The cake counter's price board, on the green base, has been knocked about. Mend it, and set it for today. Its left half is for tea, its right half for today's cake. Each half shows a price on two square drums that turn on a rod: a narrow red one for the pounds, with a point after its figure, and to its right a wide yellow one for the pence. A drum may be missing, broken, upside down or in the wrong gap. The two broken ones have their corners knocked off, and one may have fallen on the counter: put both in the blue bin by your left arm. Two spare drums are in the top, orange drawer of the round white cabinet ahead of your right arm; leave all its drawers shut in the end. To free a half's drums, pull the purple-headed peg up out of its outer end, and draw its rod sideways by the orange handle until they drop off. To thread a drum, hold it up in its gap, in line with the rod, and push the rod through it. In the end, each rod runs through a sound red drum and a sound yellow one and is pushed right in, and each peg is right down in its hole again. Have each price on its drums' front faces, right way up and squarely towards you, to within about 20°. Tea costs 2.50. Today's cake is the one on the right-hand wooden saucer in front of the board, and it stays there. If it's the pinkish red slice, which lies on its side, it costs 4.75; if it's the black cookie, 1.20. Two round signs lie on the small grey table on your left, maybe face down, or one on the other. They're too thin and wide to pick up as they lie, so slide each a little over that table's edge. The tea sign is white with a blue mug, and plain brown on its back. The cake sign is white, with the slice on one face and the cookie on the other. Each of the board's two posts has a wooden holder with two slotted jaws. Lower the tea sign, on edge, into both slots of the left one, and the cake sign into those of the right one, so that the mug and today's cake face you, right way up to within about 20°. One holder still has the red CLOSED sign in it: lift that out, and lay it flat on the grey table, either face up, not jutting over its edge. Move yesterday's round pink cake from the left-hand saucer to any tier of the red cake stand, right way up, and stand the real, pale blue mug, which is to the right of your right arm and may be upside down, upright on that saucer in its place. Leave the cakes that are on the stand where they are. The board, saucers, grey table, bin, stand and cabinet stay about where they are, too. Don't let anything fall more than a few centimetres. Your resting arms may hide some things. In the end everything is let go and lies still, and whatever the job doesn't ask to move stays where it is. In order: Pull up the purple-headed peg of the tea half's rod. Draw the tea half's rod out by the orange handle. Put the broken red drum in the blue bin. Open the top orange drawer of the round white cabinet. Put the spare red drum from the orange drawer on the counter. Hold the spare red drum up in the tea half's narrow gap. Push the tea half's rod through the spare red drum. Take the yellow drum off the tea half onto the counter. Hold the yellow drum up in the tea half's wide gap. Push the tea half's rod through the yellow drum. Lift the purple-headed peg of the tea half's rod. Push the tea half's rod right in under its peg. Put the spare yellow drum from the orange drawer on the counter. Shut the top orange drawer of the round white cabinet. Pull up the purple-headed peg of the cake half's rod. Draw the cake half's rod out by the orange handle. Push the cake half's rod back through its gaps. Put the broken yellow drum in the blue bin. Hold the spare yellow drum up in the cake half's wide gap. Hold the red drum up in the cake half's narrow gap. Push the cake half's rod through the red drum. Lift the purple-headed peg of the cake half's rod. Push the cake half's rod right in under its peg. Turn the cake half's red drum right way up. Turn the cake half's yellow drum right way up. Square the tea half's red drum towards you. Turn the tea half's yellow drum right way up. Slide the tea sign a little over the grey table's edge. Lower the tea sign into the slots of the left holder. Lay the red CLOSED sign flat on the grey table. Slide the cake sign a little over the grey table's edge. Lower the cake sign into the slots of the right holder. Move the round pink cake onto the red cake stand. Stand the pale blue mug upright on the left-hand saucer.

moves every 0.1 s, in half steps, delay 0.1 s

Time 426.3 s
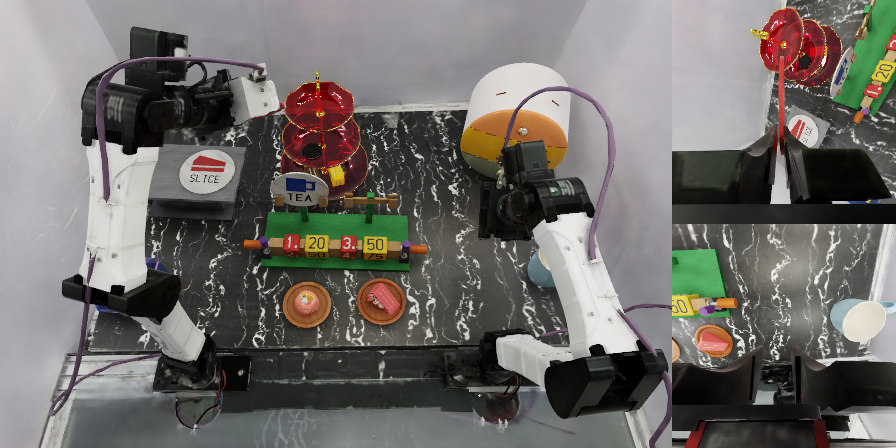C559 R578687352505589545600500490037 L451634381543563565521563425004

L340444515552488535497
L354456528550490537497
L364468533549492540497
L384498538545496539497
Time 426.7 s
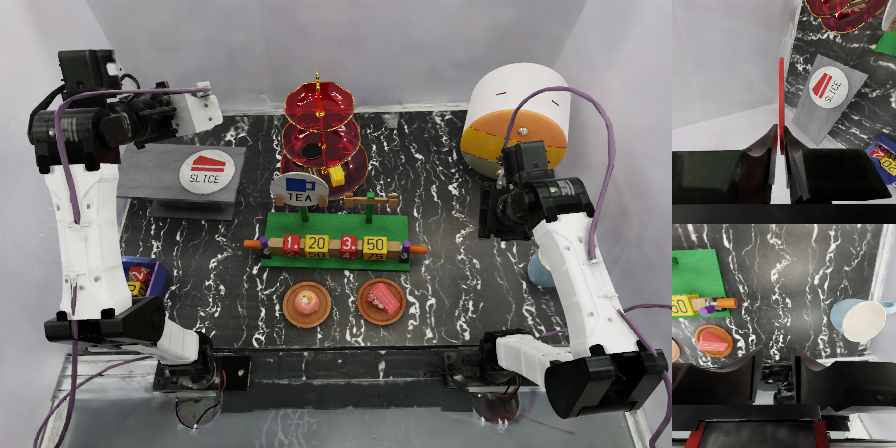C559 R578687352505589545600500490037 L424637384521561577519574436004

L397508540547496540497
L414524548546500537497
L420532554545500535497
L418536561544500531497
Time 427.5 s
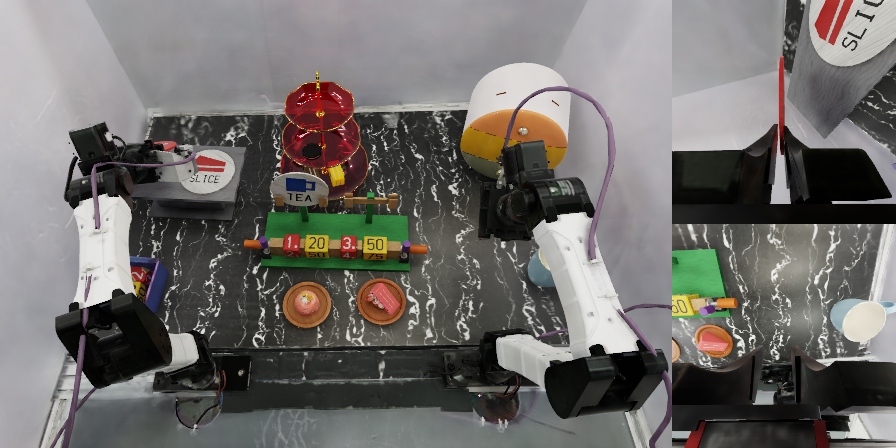C559 R578687352505589545600500490037 L395675394500556583509582444004

L452534556532508518497
L470516546531510514497
L482502539531512514497
L492494529528512509497
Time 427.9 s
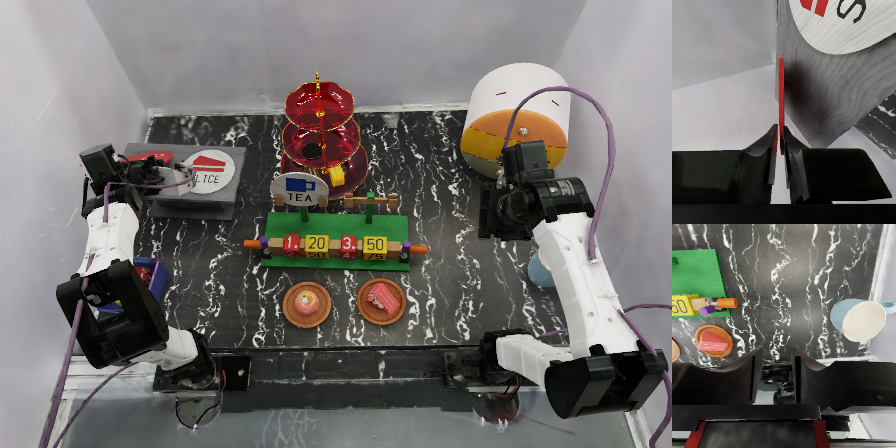C559 R578687352505589545600500490037 L389688399497552586505586449004

L497504520521510507497
L501506512514510504497
L502510508509508502497
L504508505506508500497
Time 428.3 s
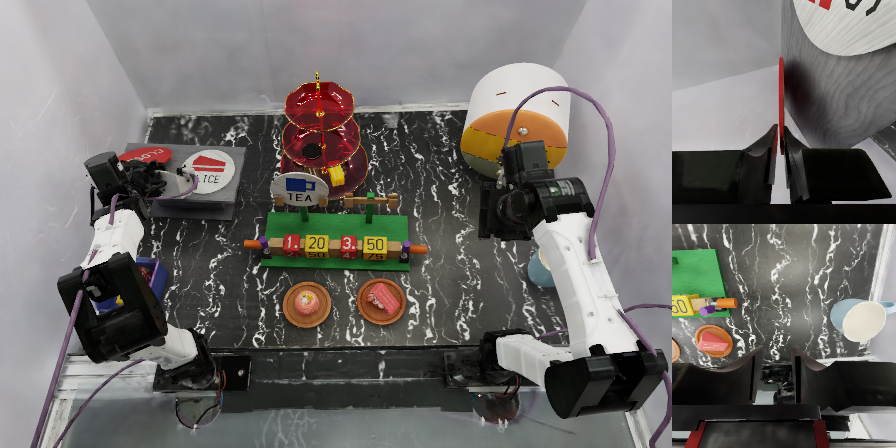C559 R578687352505589545600500490037 L388690401496545589501589455004

L505506503504508499497
L504504501501508498497
L506504500501508496497
L506504500499508496497
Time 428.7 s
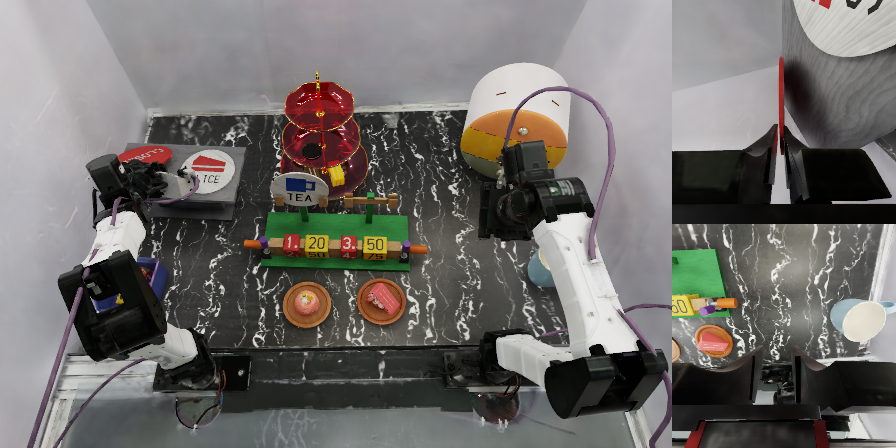C559 R578687352505589545600500490037 L388690402496543590500590456004

L506502498499508496497
L506504498499508496497
L506502500499506498497
L508502500
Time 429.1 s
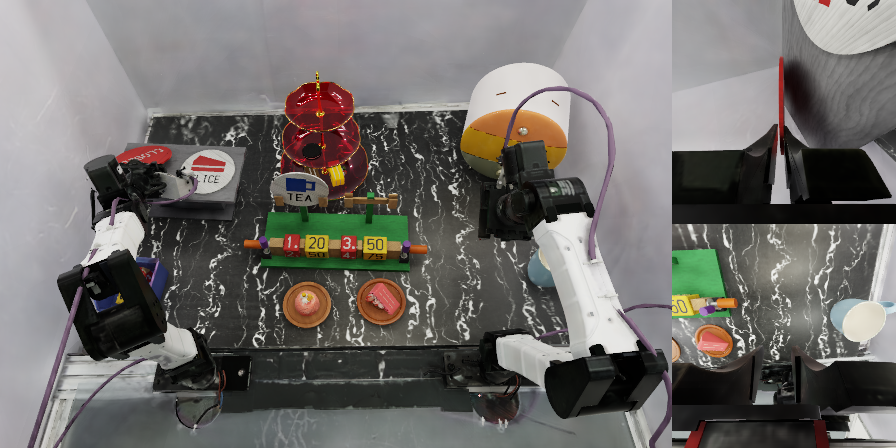C559 R578687352505589545600500490037 L388690402498543590500590457004

L508502500
L506502500
L506502500
L506502500
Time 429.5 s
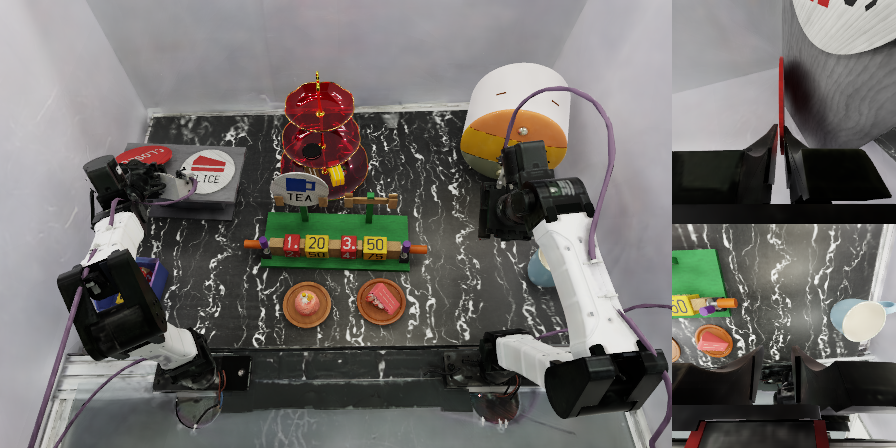C559 R578687352505589545600500490037 L388690402498543590500590457004

L506502500
L504502499
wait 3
L502502499499500498524
L501502498499500498524
L499500498499500498540
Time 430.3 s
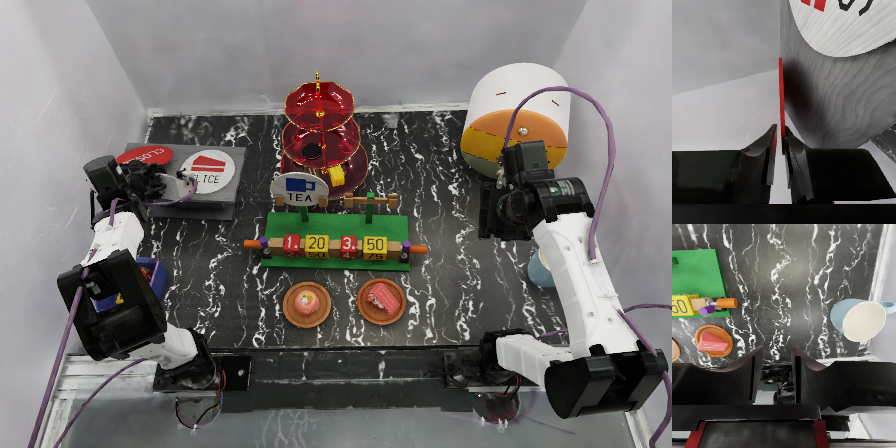C559 R578687352505589545600500490037 L389693401501546589501589454025

L493486504505498503525
L490480509507496504518
L492478509508496506500
L491480492508496506500
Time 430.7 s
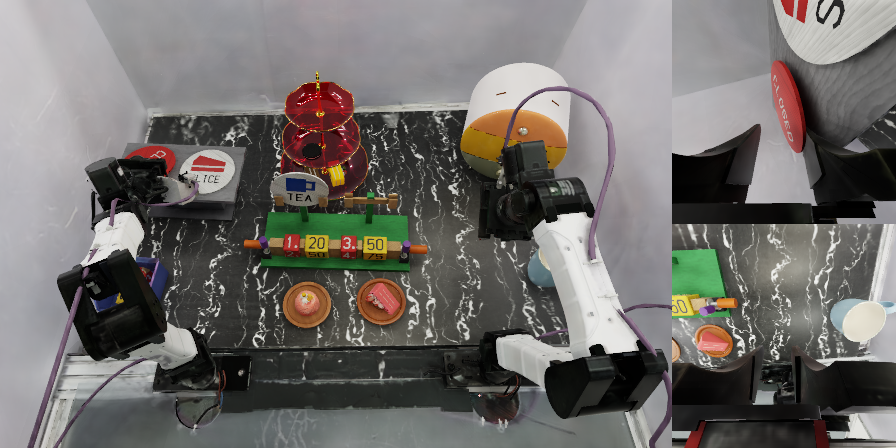C559 R578687352505589545600500490037 L390694401502547588502588453050

L488482474508496506500
L490488457507496504500
L493484446507498504500
L493482442507498504500
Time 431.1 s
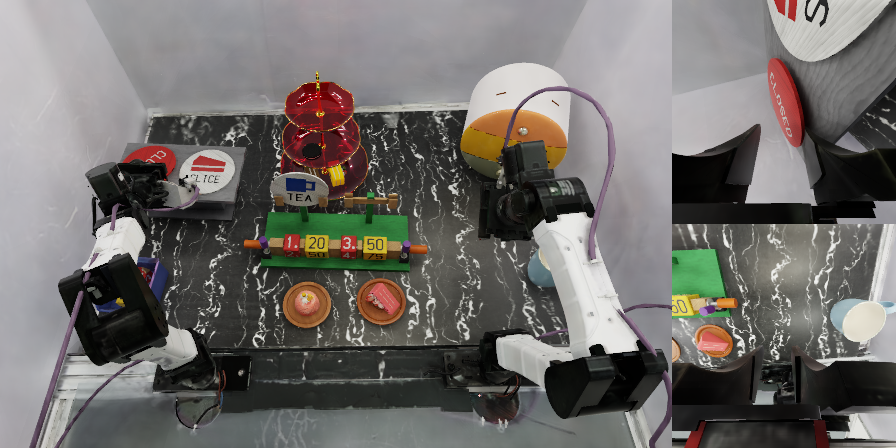C559 R578687352505589545600500490037 L389695397501547588502588453050

L496484445506500505500
L505464453502498499500
L510446462500496494500
L528448488492482473507
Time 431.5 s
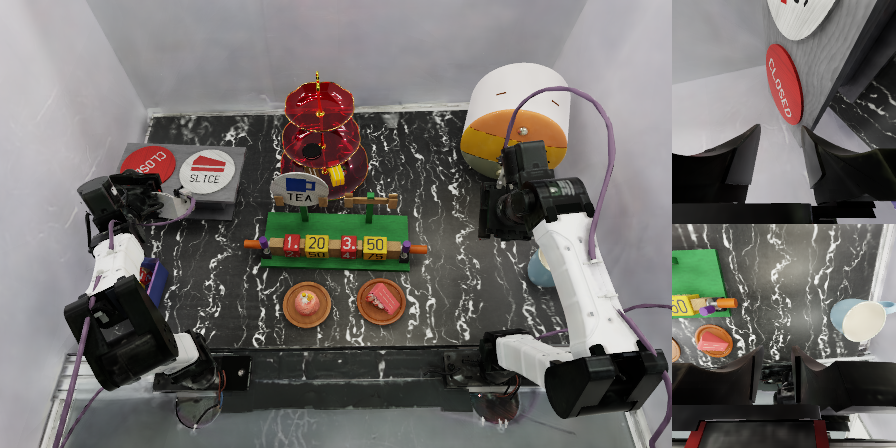C559 R578687352505589545600500490037 L389692389499545589504589455050

L541450511486466452507
L550460536481448435507
L553480541473436422500
L542506538464424413507
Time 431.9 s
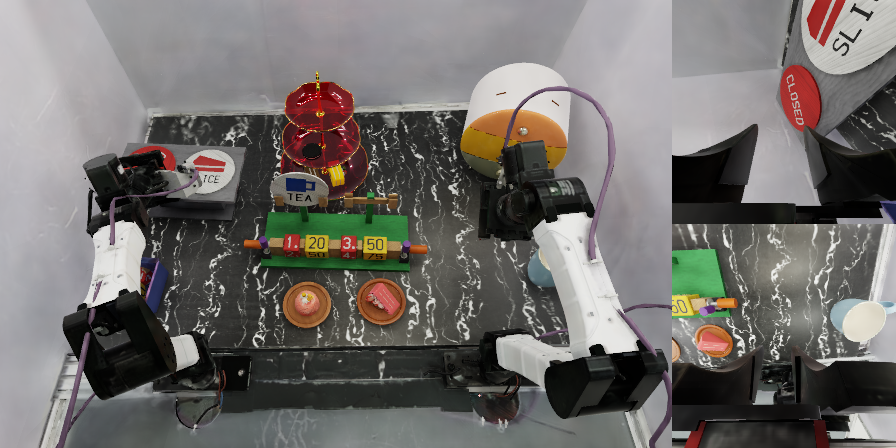C559 R578687352505589545600500490037 L399682396500549587530583453058

L538516531461418409506
L542512530461416409508
L548506528463416409505
L555504532464420413507
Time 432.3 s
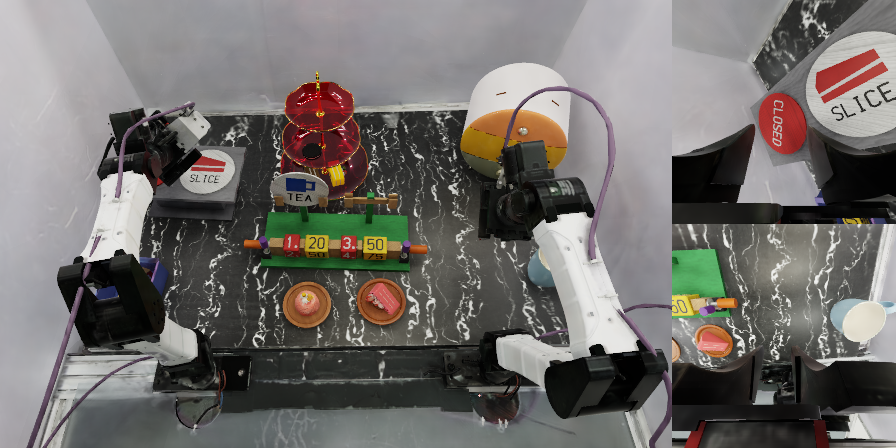C559 R578687352505589545600500490037 L408683406498564577574553458067

L562504534465422416500
L569508536469432428500
L571510538470442440500
L563516536475454455500
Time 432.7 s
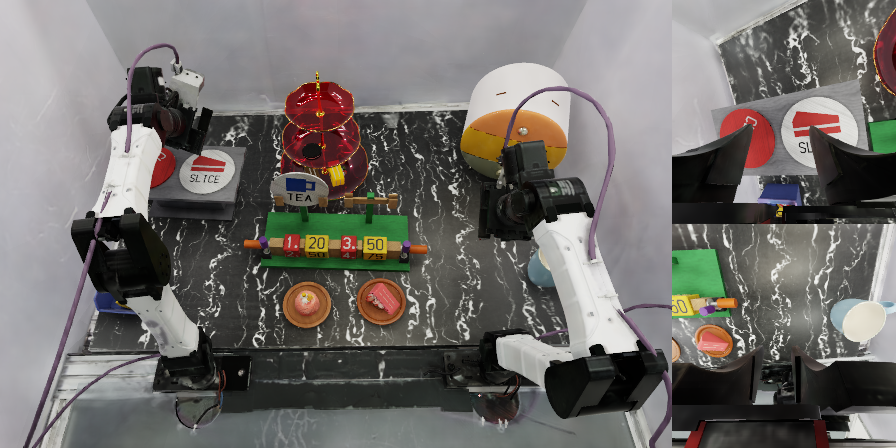C559 R578687352505589545600500490037 L419683416502574568597516480071

L552518537478464469500
L529528529480474483500
L511536524483482492500
L496524509489488497500
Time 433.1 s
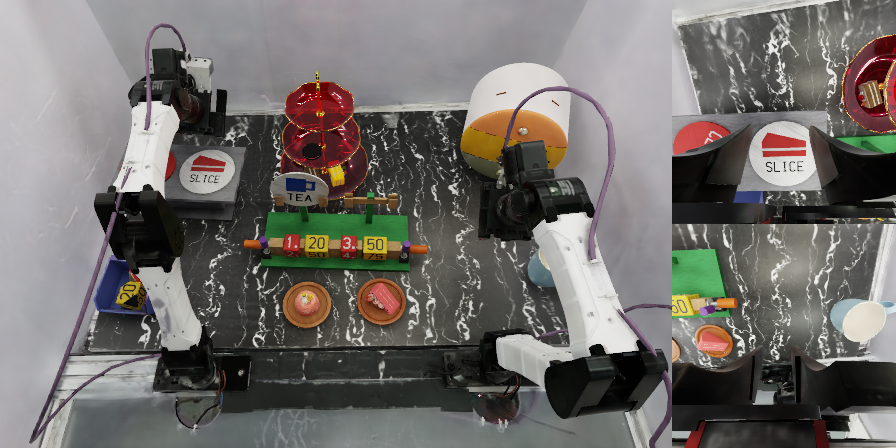C559 R578687352505589545600500490037 L426687423506578562599501489071

L491510498494492502500
L492492494499494502500
L491484496501494504500
L491482496502496506500
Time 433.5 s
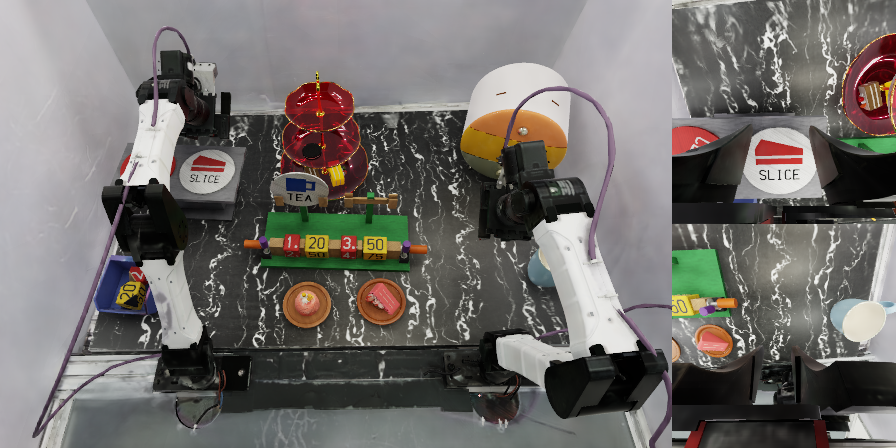C559 R578687352505589545600500490037 L427691424506581558600499492071

L491482496502496506500
L491484498502496506500
L493484498
L496490499
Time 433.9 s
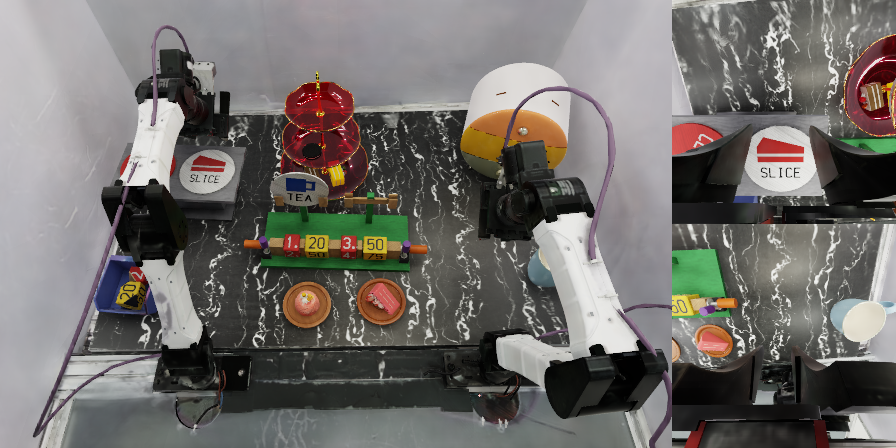C559 R578687352505589545600500490037 L426690424504581558600500493071

L499494498
L499494498
L502494499
L500494500
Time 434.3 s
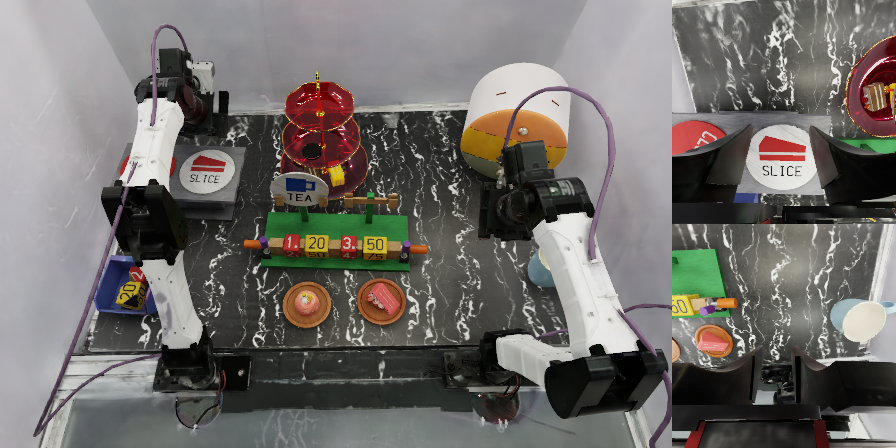C559 R578687352505589545600500490037 L426690424502581558600501494071

L502494501
L500494500
L502494501
L500496500
L502496499
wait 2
L499502498
L500508494498500499500
L500512492
L501518489494500500500
L500522487494500500500
L500522487494500500500
L500528487491500498500
L501528489492500500500
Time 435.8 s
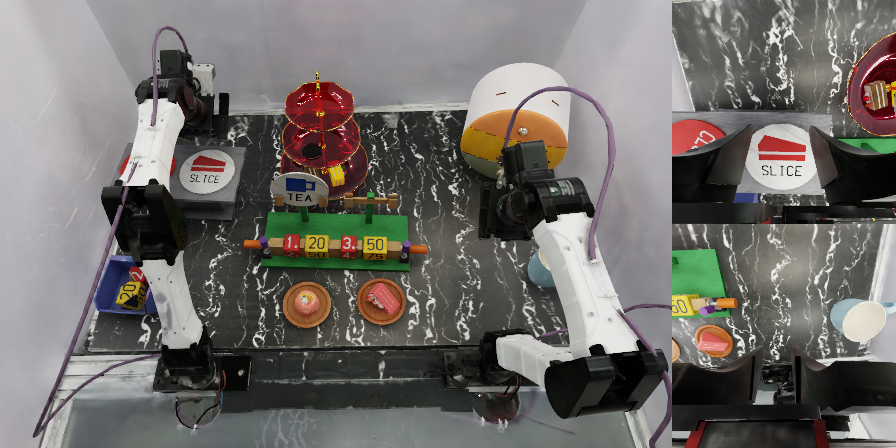C559 R578687352505589545600500490037 L426692423502582556600501494071

L500522492494500500500
L500528492492500500500
L500534492491500498500
L500540492489500499500
L500546492487500500500
L503546495487500500500
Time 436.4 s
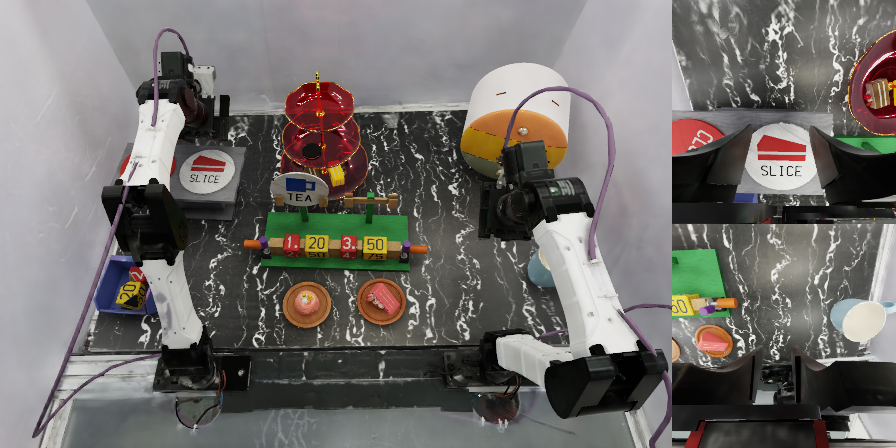C559 R578687352505589545600500490037 L426692422503583556600501494071

L503552495487500500500
L501558496485500500500
L498562494483500499500
L499566496483500499500
L499572496483500499500
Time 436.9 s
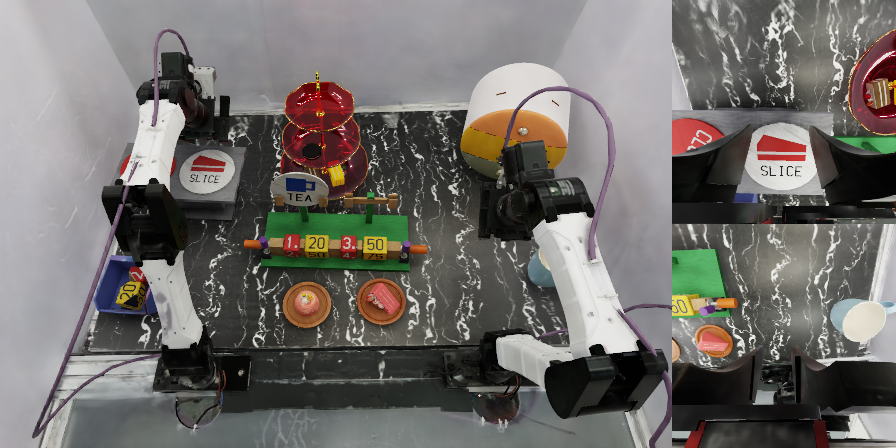C559 R578687352505589545600500490037 L426693422503583555600501494071

L501568496483500499500
L501564496483500499500
L501558498485502500500
L501556498485502500500
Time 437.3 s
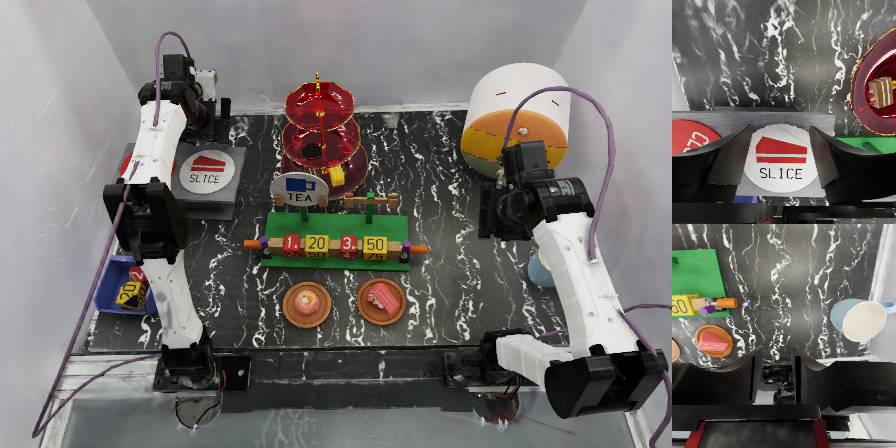C559 R578687352505589545600500490037 L426695422503584554600501494071

L501552496487500500500
L499550496487500500500
L499548496487500500500
L499536496492500500500
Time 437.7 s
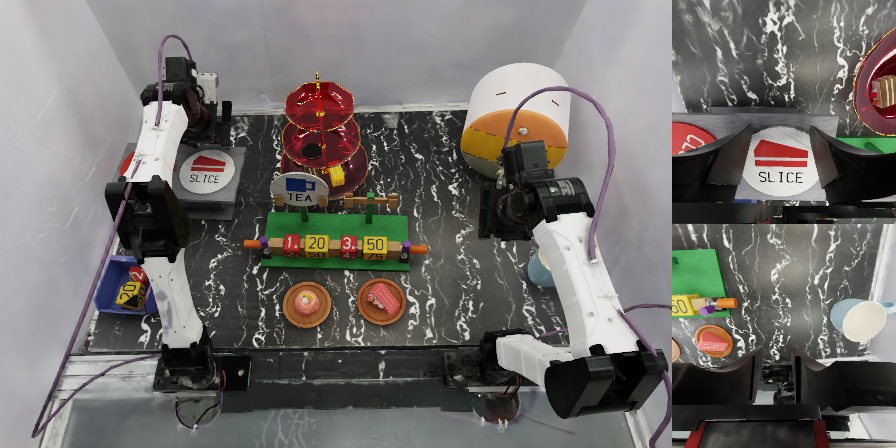C559 R578687352505589545600500490037 L426699422503586551600500494071

L500500500500500500500
hold
L500498500
L499496498
L499496498
L497492497
L499492496
L499490496
L499488496
L498486494
L498486494
L500486487
L500488479498500501500
L500488471496500499500
L500488463
L499488454494500500500
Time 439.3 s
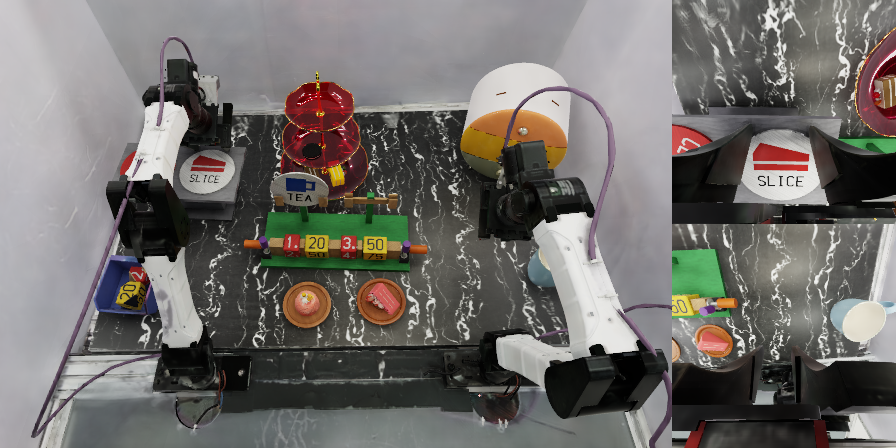C559 R578687352505589545600500490037 L426699422503586551600500494071

L498490444492500500500
L498488442489500499500
L497488440489500499500
L498488451490500501500
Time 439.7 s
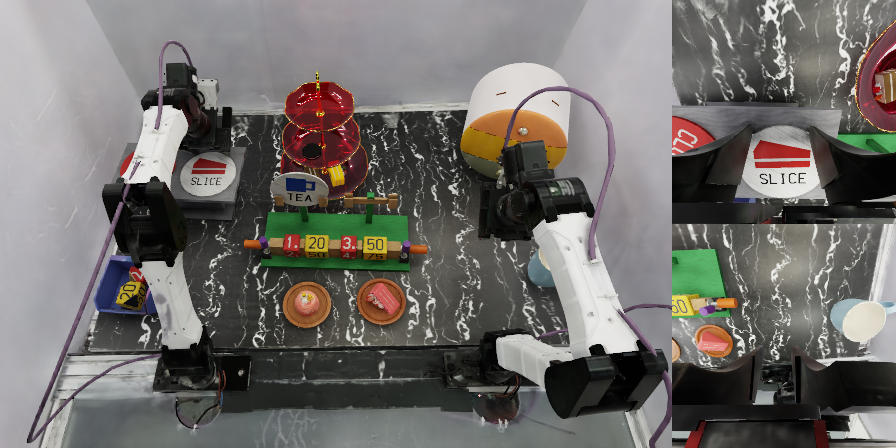C559 R578687352505589545600500490037 L426699418503586550600500495071

L498488449490500501500
L498488451492500500500
L497488447492500500500
L497488447490500501500
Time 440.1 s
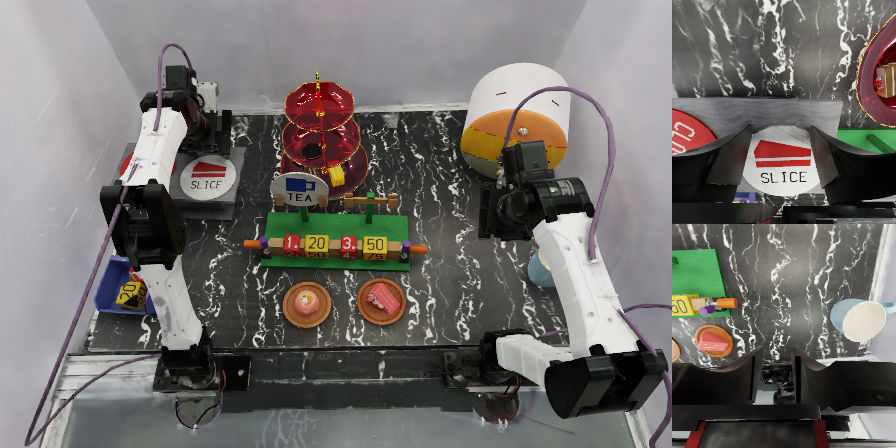C559 R578687352505589545600500490037 L426699415503587549600500495071

L496488449492500500500
L496488451492500500500
L497488453492500500500
L495488460492500500500
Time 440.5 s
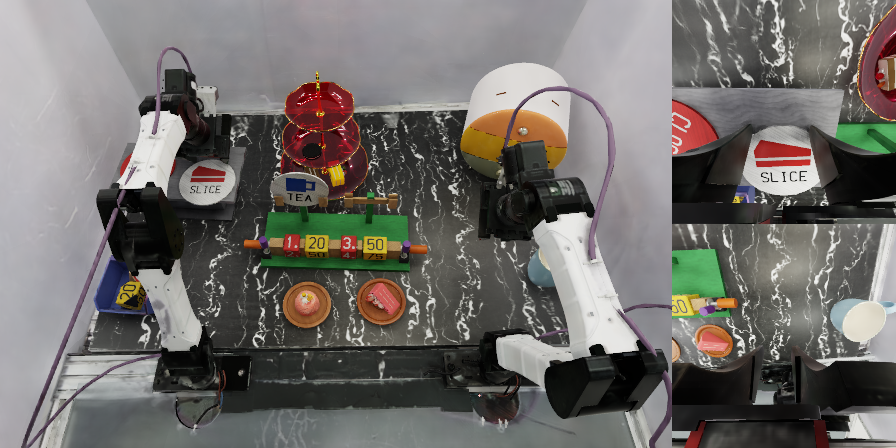C559 R578687352505589545600500490037 L426699412503588548600500494072

L494488466494500500500
L494488466494500500500
L496488466494500500500
L495488468494500500500
L495488470494500500500
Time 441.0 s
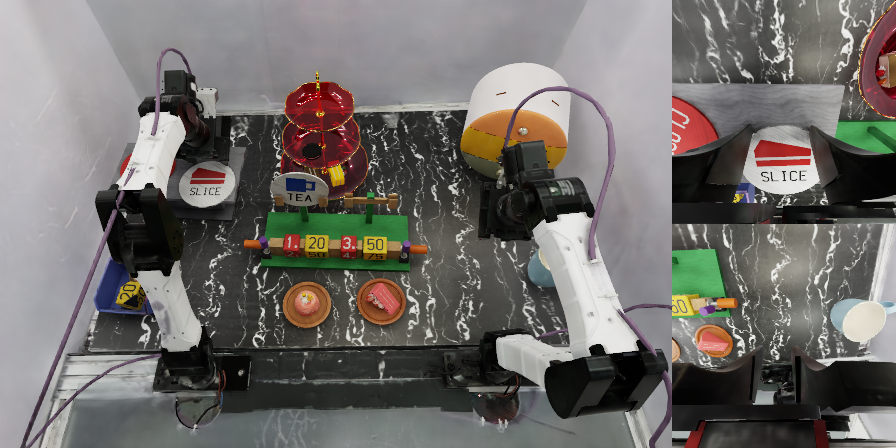C559 R578687352505589545600500490037 L426699410503589546600500494072

L495488483
L497486497
L499488504
L501488510506500500500
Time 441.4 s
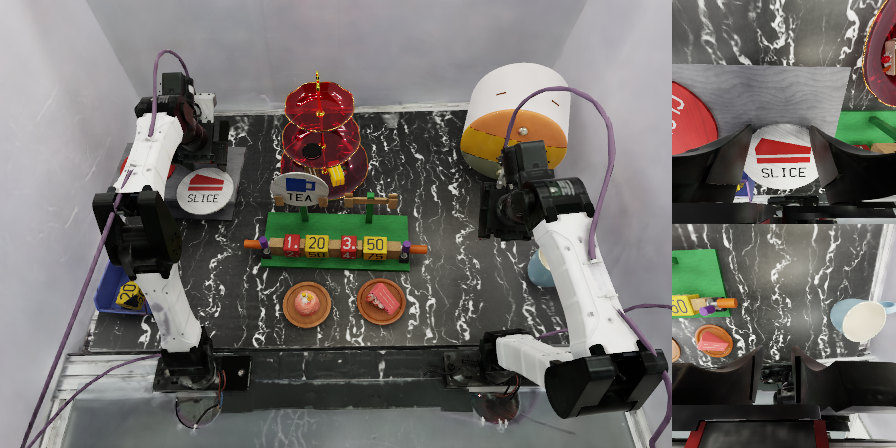C559 R578687352505589545600500490037 L425699406503591542600499495072

L501488512506500500500
L501490512506500500500
L500490513506500500500
L501490512506500500500
L501490512506500500500
L500490513506500500500
L501490512506500500500
L501492510
L500492508
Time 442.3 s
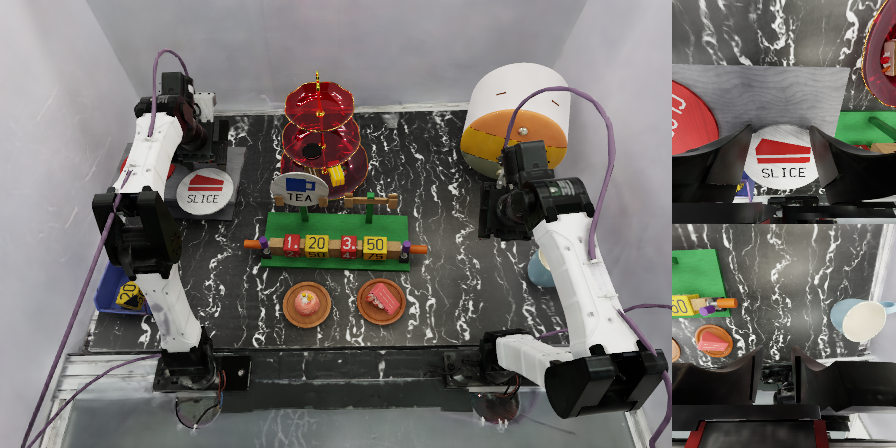C559 R578687352505589545600500490037 L425699407503590543600499495072

L500494506
L501496504
hold
hold
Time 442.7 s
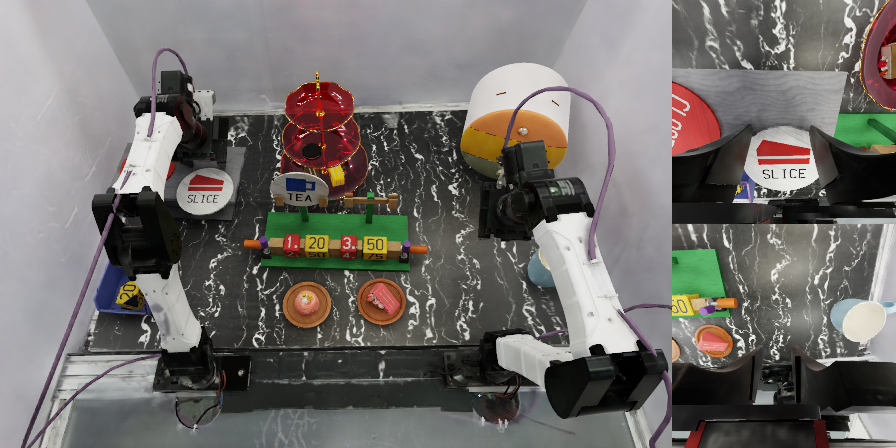C559 R578687352505589545600500490037 L425698408503589545600500495072

hold
L502496506
L502494514502502499500
L503486516506502500500
L503490512504502499500
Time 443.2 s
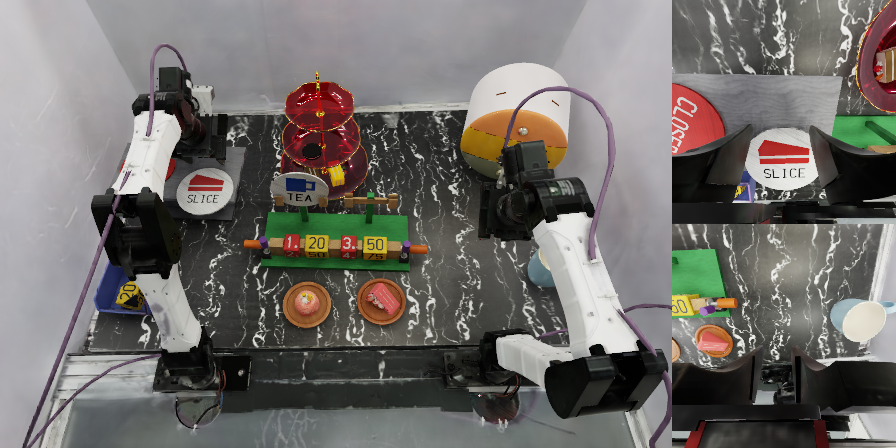C559 R578687352505589545600500490037 L425695410502588548600500495072

L502482501504502501513
L503462497508502500513
L503446489513500500509
L501432483517500501500
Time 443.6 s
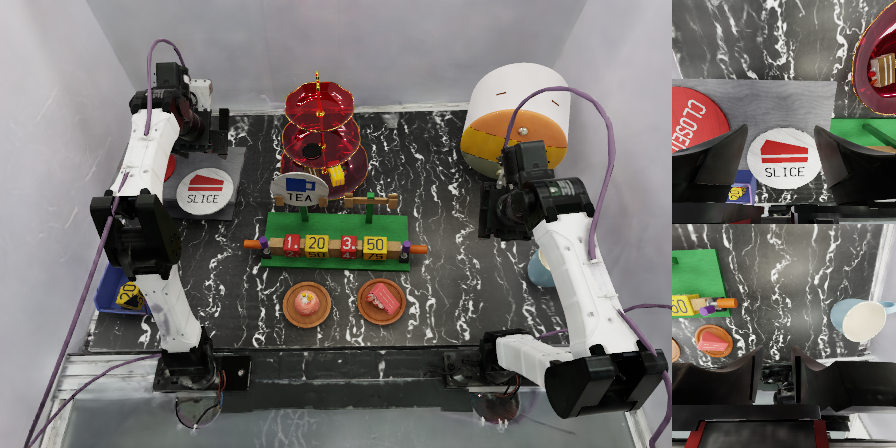C559 R578687352505589545600500490037 L425690411502585552600500495084

L501448483513500500500
L500476487
L501506496
L500526500492500500500
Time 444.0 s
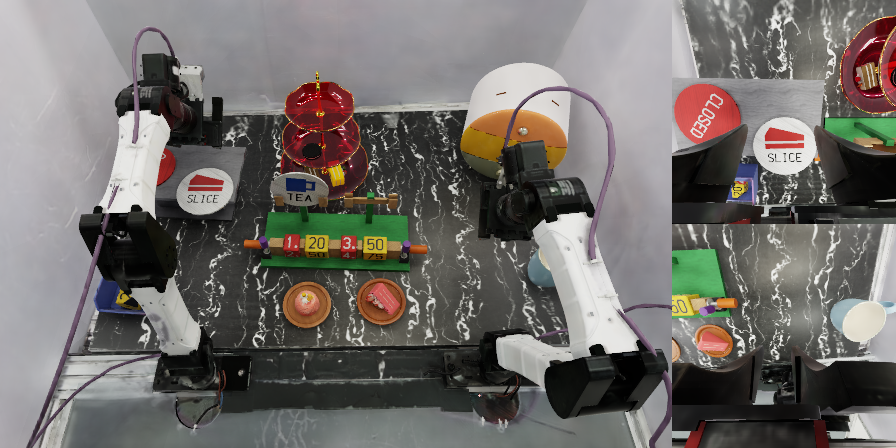C559 R578687352505589545600500490037 L425680409502580560600501495084

L500528500491500498500
L500528500491500498500
L500528500491500498500
L500528500492500500500
L500526500492500500500
L500522500494500500500
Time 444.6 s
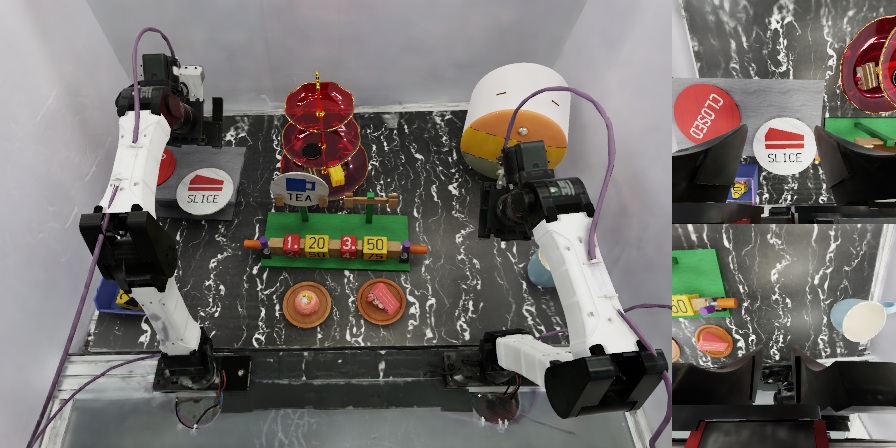C559 R578687352505589545600500490037 L425682409502581559600501495084

L501516498
L501508496
L501504496
L501502496
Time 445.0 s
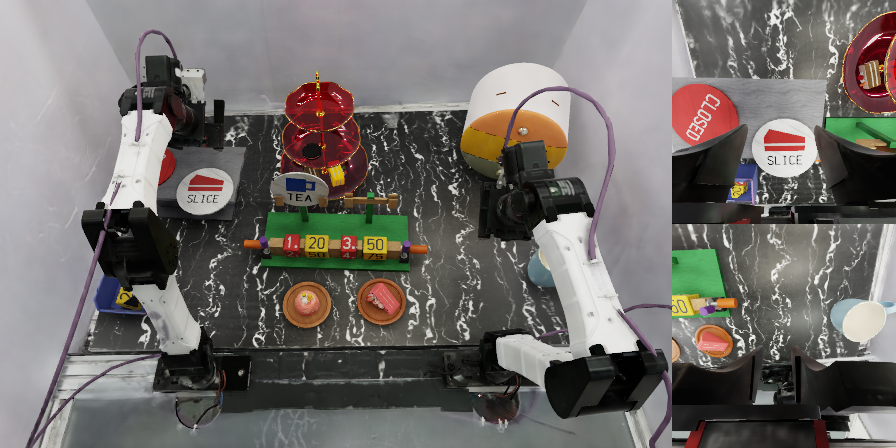C559 R578687352505589545600500490037 L425683409502582557600501495084

hold
hold
hold
hold
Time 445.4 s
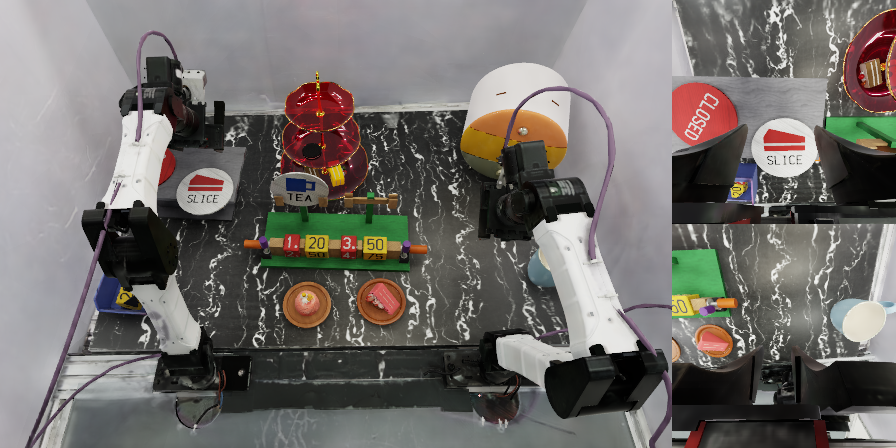C559 R578687352505589545600500490037 L425684409502582557600501495084

hold
L506464455513490473492
L509432410526478445492
L511396374540468422492
L512348376557460410500
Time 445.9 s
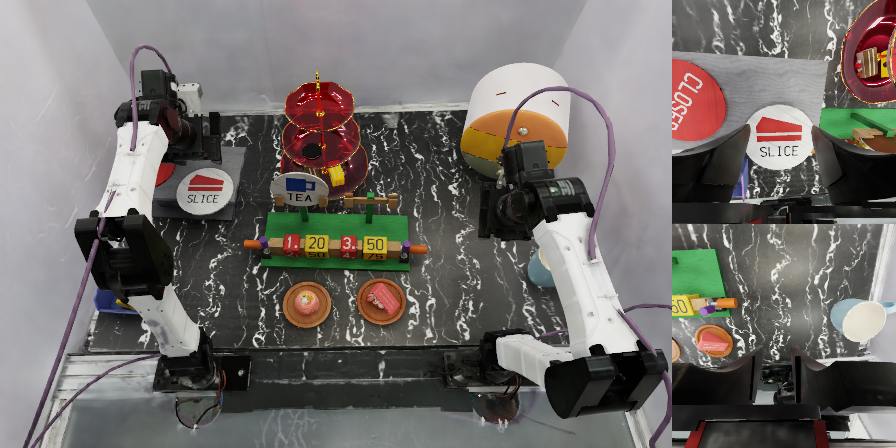C559 R578687352505589545600500490037 L424685395510582556599484505076

L514350392566462406493
L514386398563466402495
L495448406556470398491
L476484411553474397494
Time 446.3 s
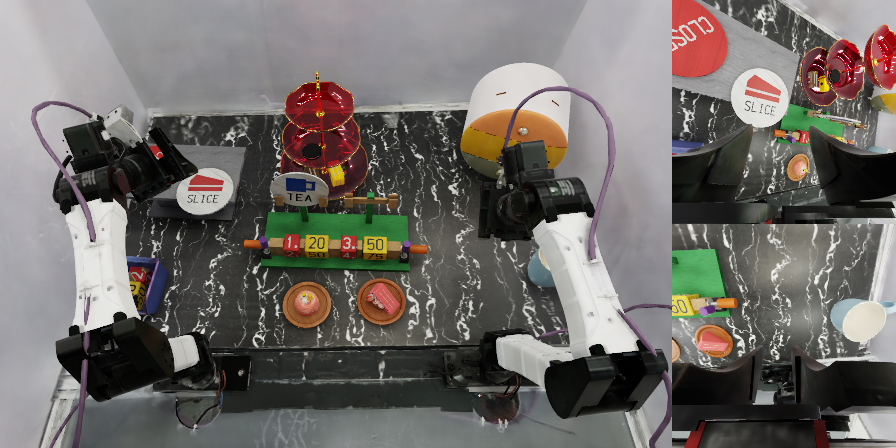C559 R578687352505589545600500490037 L422670374520554582579442519069

L460510418556478400488
L452518422561482407492
L467522443561488422494
L482524459558494433500
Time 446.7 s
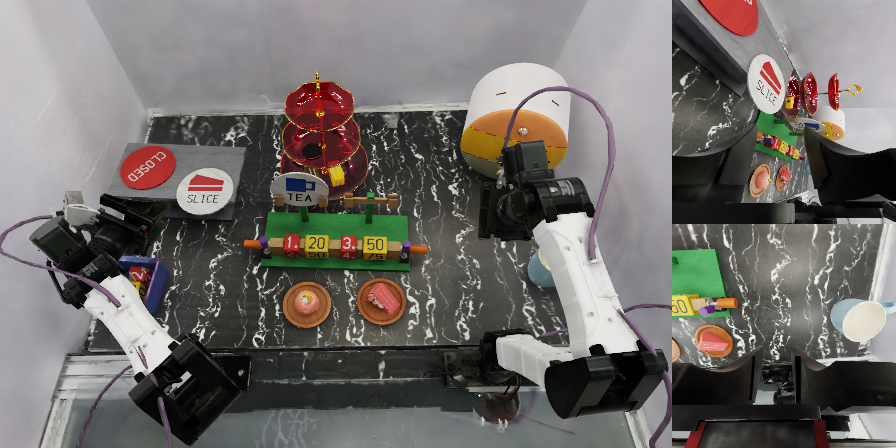C559 R578687352505589545600500490037 L410683360514524596532407519057

L510522497551500454500
L525530522544500466500
L536548544533498472500
L548560563524498474500
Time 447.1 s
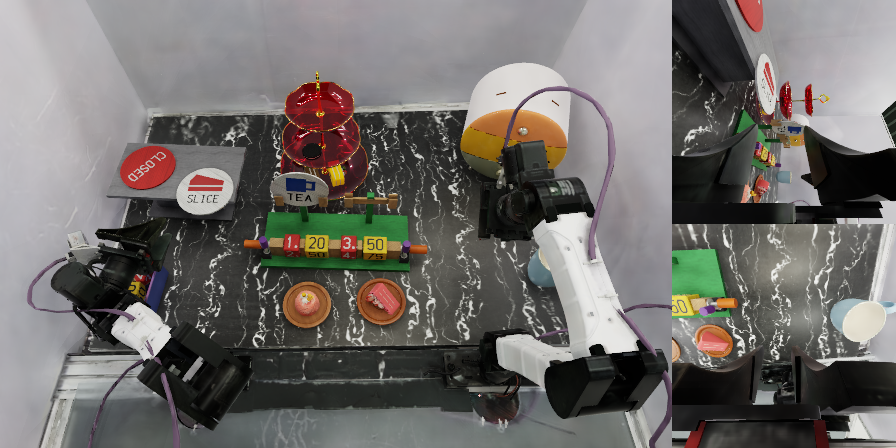C559 R578687352505589545600500490037 L412690360517507598511401505057

L545554568514500477500
L531536564510498485500
L505500546514494498500
L483460528522490512500
